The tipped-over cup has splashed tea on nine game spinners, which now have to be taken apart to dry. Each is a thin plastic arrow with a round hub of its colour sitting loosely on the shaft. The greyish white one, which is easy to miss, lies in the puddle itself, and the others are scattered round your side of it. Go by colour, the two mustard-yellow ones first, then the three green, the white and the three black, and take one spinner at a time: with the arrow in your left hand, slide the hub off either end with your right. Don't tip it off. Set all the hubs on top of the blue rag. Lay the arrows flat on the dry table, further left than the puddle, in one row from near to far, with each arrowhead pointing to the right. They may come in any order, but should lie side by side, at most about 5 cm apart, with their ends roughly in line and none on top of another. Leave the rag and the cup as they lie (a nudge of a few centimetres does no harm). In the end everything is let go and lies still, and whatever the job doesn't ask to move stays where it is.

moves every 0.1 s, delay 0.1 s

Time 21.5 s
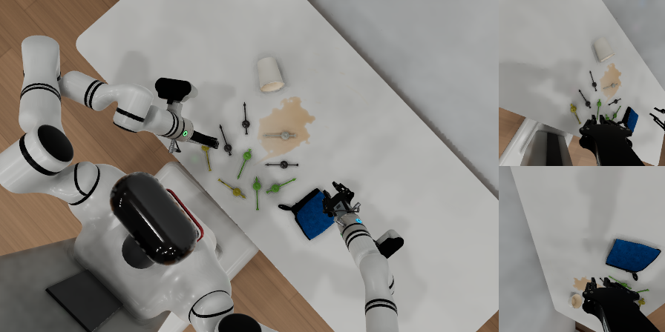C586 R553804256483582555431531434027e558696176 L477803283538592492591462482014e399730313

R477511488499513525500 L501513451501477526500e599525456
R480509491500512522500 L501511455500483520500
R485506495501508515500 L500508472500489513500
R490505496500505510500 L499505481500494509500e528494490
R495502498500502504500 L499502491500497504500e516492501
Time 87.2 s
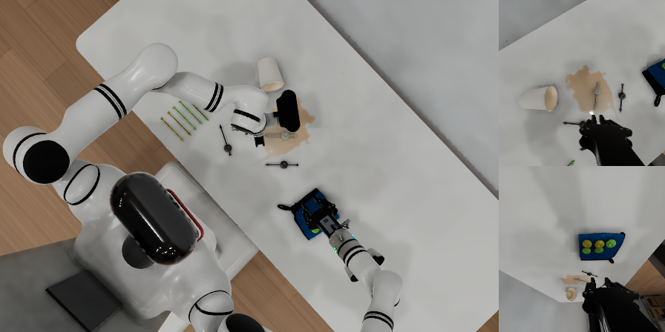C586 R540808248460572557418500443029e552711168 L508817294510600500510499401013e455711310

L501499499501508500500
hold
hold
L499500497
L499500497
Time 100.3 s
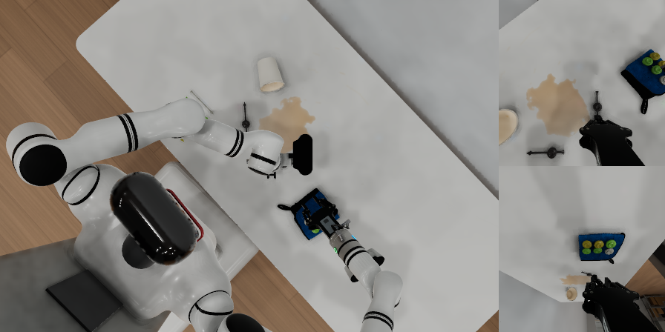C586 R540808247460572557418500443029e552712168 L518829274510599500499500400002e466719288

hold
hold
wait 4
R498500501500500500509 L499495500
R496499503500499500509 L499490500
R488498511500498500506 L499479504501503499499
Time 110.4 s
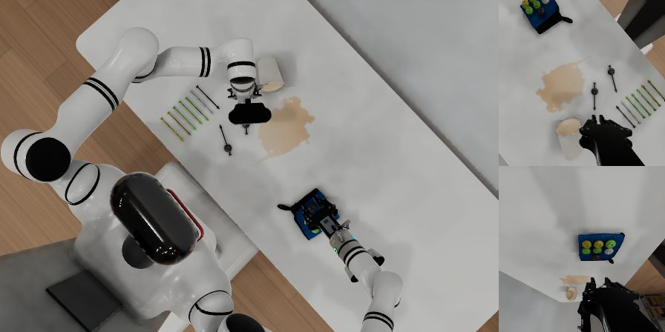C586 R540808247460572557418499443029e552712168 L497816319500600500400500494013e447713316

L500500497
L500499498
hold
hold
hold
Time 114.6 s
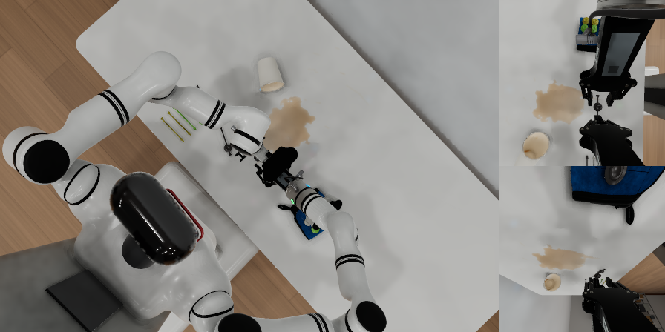C586 R509809275448568552429499430037e553718191 L501816283500600500429500430002e456716306

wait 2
R497503503
R495506505
R492509508
R490512510
R491509508
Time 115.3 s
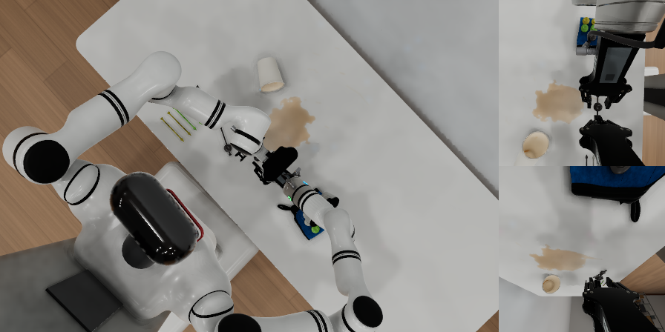C586 R507812277449568552429499430037e552720193 L501815283500600500429500429002e456716306

R494505505
R498502502501499500476
R499500501501499500476
R499500500500500500484
R500500500500500500494
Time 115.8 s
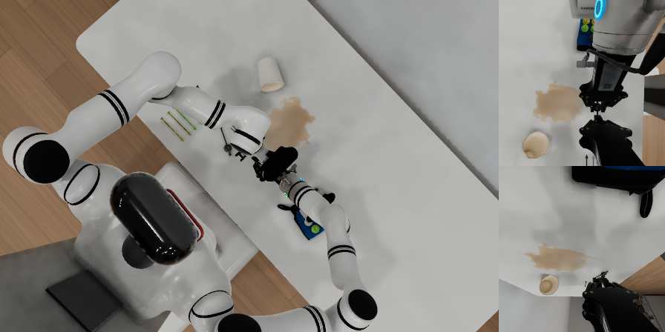C586 R505814279448568552430500429020e550723195 L501815283500600500429500429002e456716306

R500500500500500500494
R500500500500500500494
R500500500500500500504
hold
R503500497
R505499494
R513499487
R518499482
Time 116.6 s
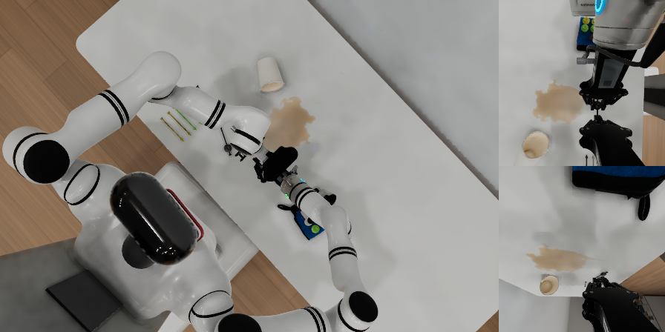C586 R506813278448568552430501429020e551723194 L501815283500600500429500429002e456716306

R524500478
R526500476
R532500475499504501500 L497500505500503500499
R537500475499507501500 L494500509500506500499
R545501471500511501500 L490500519500518500499
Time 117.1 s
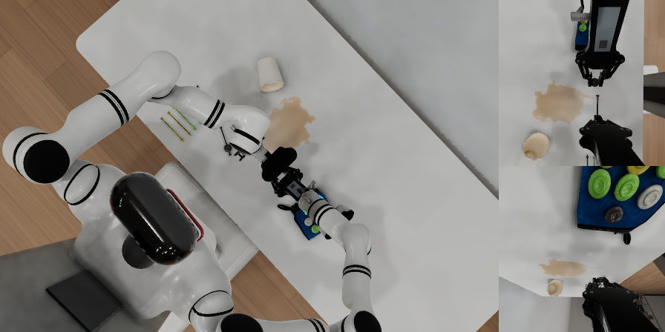C586 R519813267449568553428500430020e551722184 L500815284500600500427500432002e455715307

R550501467501514501500 L487500525500529499499
R552503464501517502500 L484499532500542499499
R549504465501519502500 L483499535500552500499e482483524
R539510472500516502500 L482499537501554500499e482481522
R528515478500511502500 L484497537500554499499
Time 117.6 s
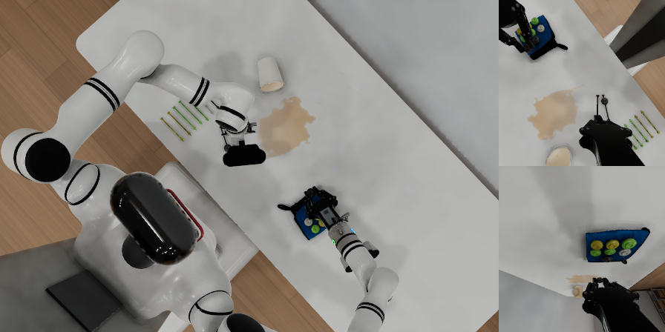C586 R544814253463565566413501451020e548722171 L492816296499600500400499501002e447711316

R514514490501506502500 L483498536500555499499
R503514496501503501500 L481499537500555500499
R498509501501501501514 L481499536500555500499
R498505502500501501509 L482499537501554499499
R499501503500500501506 L483501534501555499499
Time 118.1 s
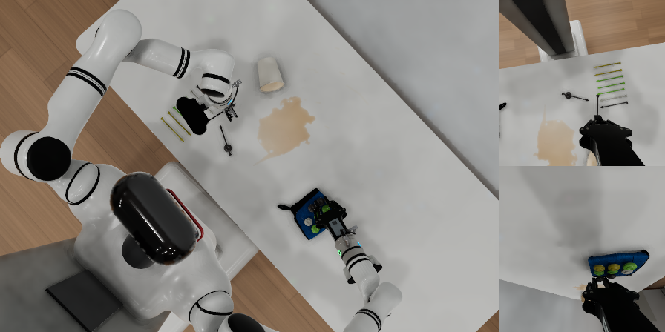C586 R550820248468565569409500458026e545727172 L483816312500600499454500589002e438706324

R500500502 L485502531500555500499
L490508522500554500499
R499499501 L493515515501552500499
R499499502 L497521506500542500499
R499499502 L500523501500532500499
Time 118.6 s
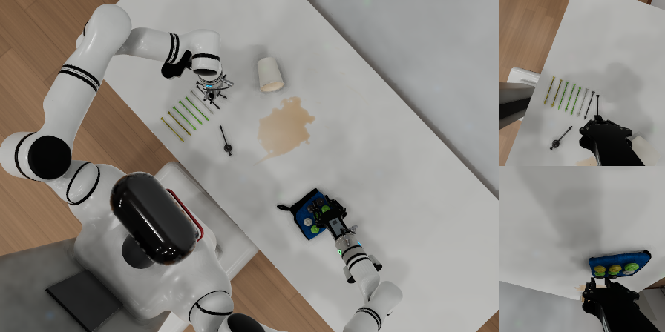C586 R550821249468565569409500458029e545728173 L477820323500600500552500586002e433707325

L500520498499518500499
L500516497499507500499e498518494
L500511499500502499514e496515495
L497509498500501500512
L498504500500500500509
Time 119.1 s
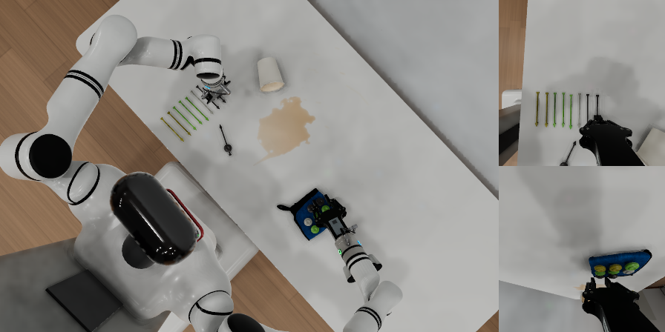C586 R550820249468565569409500458029e545728173 L477828323500600500571500571008e434713323

hold
hold
hold
R500494500 L501490501
R500489500 L501480501
R501481497499500499500 L501471500500495500500
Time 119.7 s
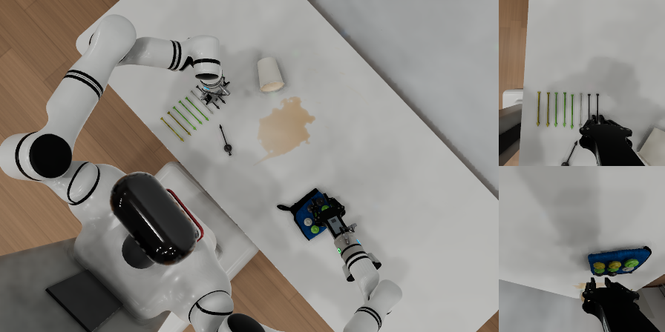C586 R549819250467564569410499457029e546726172 L477826323500600500571500571013e433713323

R501475495499499498500 L500467499500490500500
R494476493497494497500 L500477495501478500500
R488482492494491496500 L500489493501467501500
R486488494494490495500 L501497486500459501500
R487493496495490495500 L502498482500452500500
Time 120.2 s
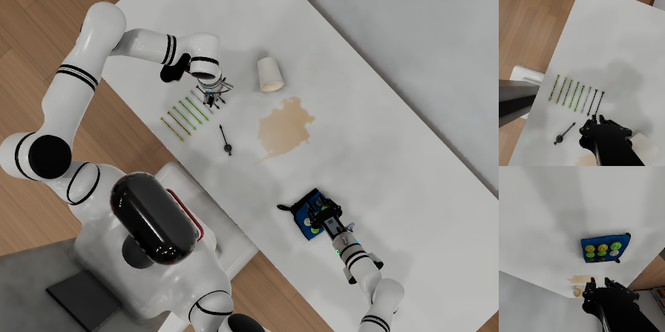C586 R543809248462568563413499450029e550716166 L478816320500600500536500593013e432707326

R493498496497493497500 L502500478500450500500
R499499499499496498500 L500500479500450500500
R501500498 L501500479499451500500
L501500479499451500500
R502501499 L500501480500450500500e505503497
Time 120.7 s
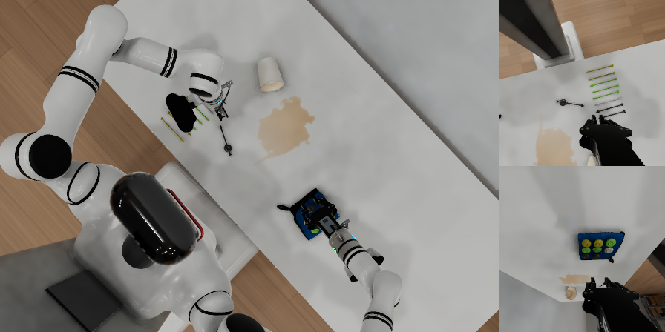C586 R539807248459571557418499442029e552712168 L479816311500600500444500583013e432709325

R503501499 L500501479500451500500e506503497
R503501499 L503499485500451500500
L503499488500451500500
L499501493500456500500
L499501495499462500500
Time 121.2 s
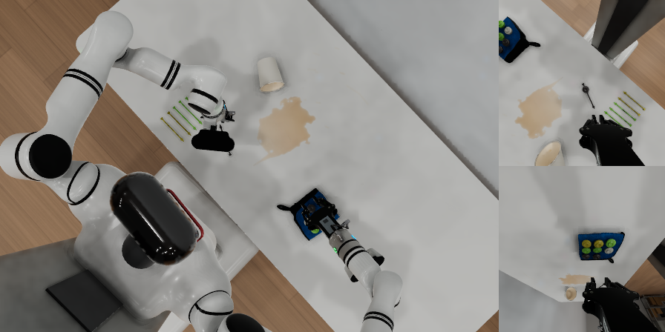C586 R540807247460572557418500442029e552711168 L480816303500600501400500502013e434712323

L498501498499474500500
L499501499500485500500e501499500
L498500500500493501500e503497500
L502498500
L501499501
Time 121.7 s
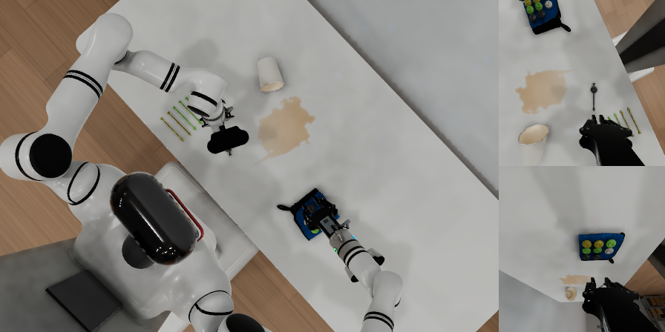C586 R540807247460572557418500442029e552711168 L479816302500600500405500468013e433714323

hold
hold
L502504495
L503509490
L506518480
L509524473
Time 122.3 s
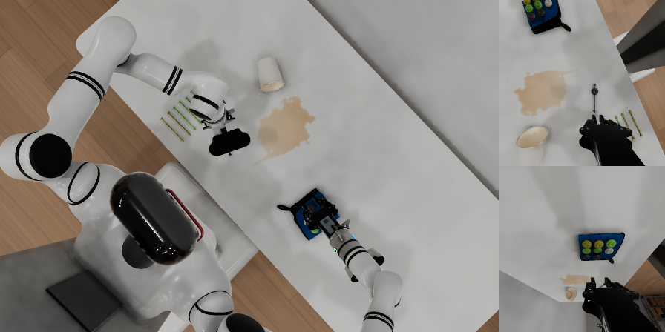C586 R540807247460572557418500442029e552711168 L480819300500600500405500467013e435716321

L508523476
L505519484
L502513494500500500495
L500510496500500500495
L501507498
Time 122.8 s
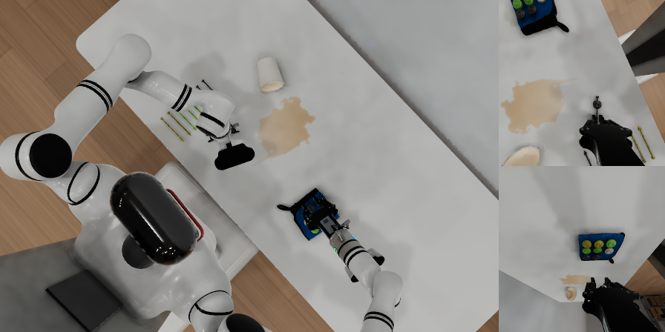C586 R540807247460572557418500442029e552711168 L482828293500600500405500467009e439722316

L500504498
L500502499500500500493
L500501499500500500493
hold
hold
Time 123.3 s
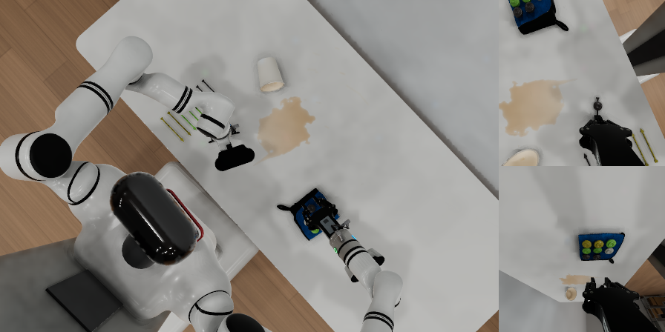C586 R540807247460572557418500442029e552711168 L482829293500600500405500468002e439722315

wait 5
R496500503500500500509 L500496500
R492499506500499500509 L500491500
R482497515501497501506 L502480500500499500499
R476497522501496501500 L504472500500498500499
R466496530502494501500 L514472496501491500499
R461496534502493501500 L521476492501485500499
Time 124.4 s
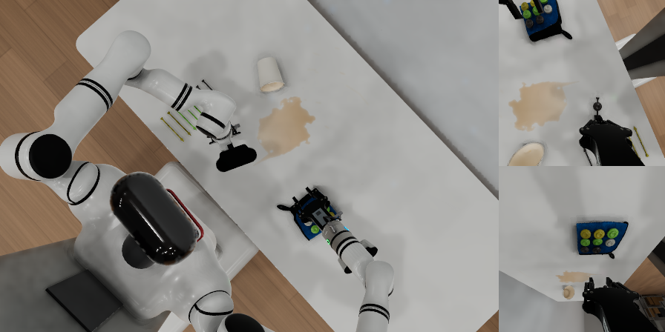C586 R533807253458572556420499440037e553712171 L484821292500600500407500463002e441720316

R460497536503492502500 L531484483500481499499
R461497535503492501500 L535491479500477500499
R465501530502494501500 L530496481500481501499
R468501527502494501500 L523498483500487501499
R475505521501496501500 L510500490500493501499
